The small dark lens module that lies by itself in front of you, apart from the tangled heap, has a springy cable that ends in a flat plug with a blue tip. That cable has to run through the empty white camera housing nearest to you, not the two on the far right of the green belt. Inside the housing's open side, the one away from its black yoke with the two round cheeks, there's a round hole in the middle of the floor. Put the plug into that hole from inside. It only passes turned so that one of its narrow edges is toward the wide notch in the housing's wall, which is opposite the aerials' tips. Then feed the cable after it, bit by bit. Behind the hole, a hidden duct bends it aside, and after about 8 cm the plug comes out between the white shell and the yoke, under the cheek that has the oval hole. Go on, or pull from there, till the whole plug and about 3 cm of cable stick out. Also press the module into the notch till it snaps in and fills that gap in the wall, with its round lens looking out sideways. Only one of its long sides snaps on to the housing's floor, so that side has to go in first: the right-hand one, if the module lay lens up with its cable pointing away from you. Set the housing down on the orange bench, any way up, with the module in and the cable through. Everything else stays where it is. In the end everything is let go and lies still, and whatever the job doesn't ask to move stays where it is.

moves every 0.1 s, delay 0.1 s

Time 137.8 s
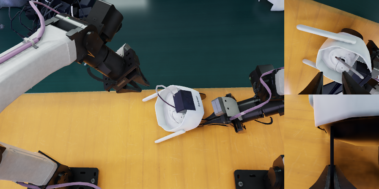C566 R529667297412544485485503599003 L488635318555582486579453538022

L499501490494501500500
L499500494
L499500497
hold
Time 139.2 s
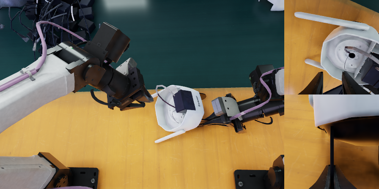C566 R530667297412545486486503599003 L491639309554584499581448527022

L513505517524494498500
L514505520520494497495
L514504520516494497495
L513502520513495497500
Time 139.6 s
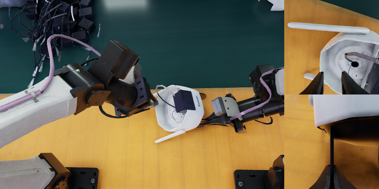C566 R530667297412545486486503599003 L494643309553584513581445520018

L510500517510496497500
L508503514507496498500
L507505511506497499500
L508507509506497499500
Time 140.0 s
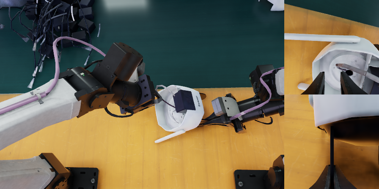C566 R530667297412545486486503599003 L496643312555582517580443518018

L508507509506497499500
L507507509506497499500
L506504509505497499500
L504502509505497499500
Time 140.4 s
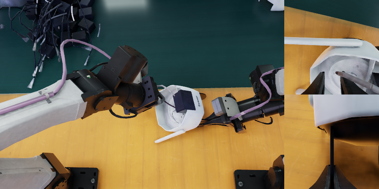C566 R530667297412545486486503599003 L498645312554582519580443517018

L503500508504497499500
L502500507504498499500
L501500506504498499500
L502500506504498499500
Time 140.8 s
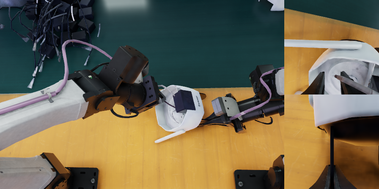C566 R530667297412545486486503599003 L498645313555581520580442517018

L501500505503498500500
L501499503
L501499502
hold
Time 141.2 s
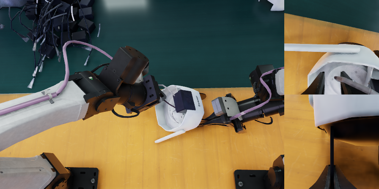C566 R530667297412545486486503599003 L498645314554581523580442517018

hold
hold
hold
L500500500500500500482
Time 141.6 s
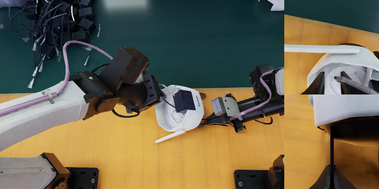C566 R530667297412545486486503599003 L498645314554581523580442517018

L500500500500500500482
hold
hold
hold
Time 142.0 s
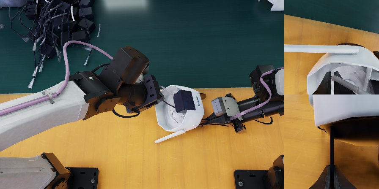C566 R530667297412545486486503599003 L498645314554581523580442517003

hold
L501497500503503494498
L502493500506506488498
L503489499508508483498
L506480501511510479498
L509475503514511477498
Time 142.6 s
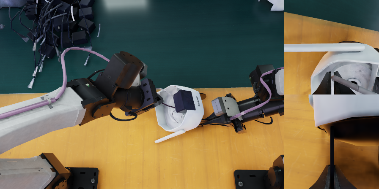C566 R530667297412545486486503599003 L497646313563574524574434512003

L510474503515512476498
L510476503512510482498
L510477503510508487498
L509479502508506491498
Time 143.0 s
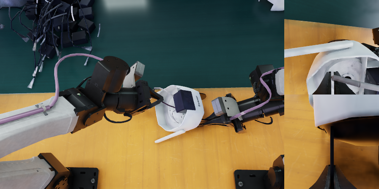C566 R530667297412545486486503599003 L498644313574562525564423502003

L506483501506505493498
L504486501505504494498
L503487500505504495498
L502489500504503496498
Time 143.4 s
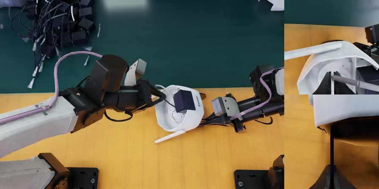C566 R530667297412545486486503599003 L499641313577559525561421498002

L502493500503502497498
L501497500
hold
hold
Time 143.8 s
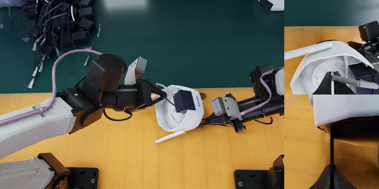C566 R530667297412545486486503599003 L500639313579556525559419495002

L501501499502502498498
L503502498505504496498
L504503496507505495498
L506503496508506494498
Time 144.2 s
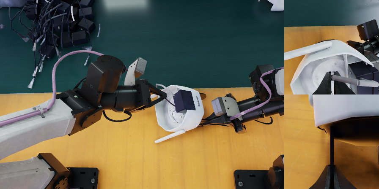C566 R530667297412545486486503599003 L500640312581552525556418490002

L508503496509507493498
L509503495509508493498
L508502496506506495498
L506499498504504496498
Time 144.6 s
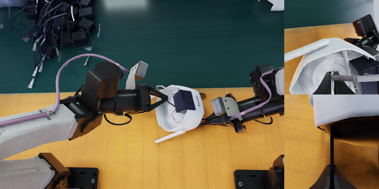C566 R530667297412545486486503599003 L501641311585546524551416481002

L505499499502503498498
L503501499
L502504498
L502504499
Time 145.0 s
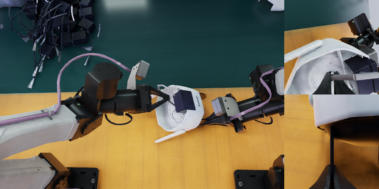C566 R530667297412545486486503599003 L501639311587543524548415477002

L502504499
L501502499
hold
hold
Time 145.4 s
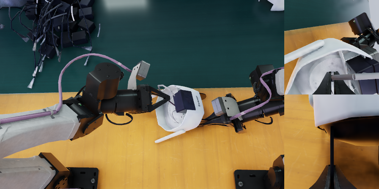C566 R530667297412545486486503599003 L501640311587543524548415477002

hold
L502502497500500500499
L504503495501501499499
L504504496
L504505494
L504506492501501499499
L503505493
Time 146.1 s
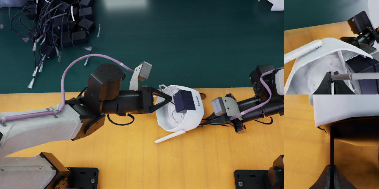C566 R530667297412545486486503599003 L503641309588542522547415475002

L501504497
hold
hold
hold
